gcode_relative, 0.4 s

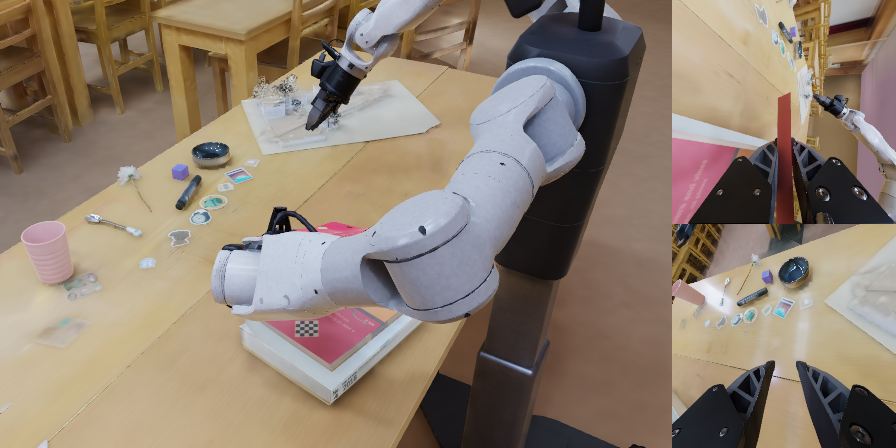R 546 -214 138, 44 39 -81, 10 -91 -39, 29. L 354 221 153, 29 -87 -39, 13 -37 92, 8. Camera -125 1014 829, 37 -74 -57, -89 -45 0

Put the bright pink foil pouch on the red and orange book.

T1 G91 G1 X1.6 Y0.2 Z2.2 A0.0 B0.0 C0.0 S34.1
T2 G91 G1 X-34.6 Y32.7 Z-1.3 A-0.5 B-0.2 C-1.9 S0.6
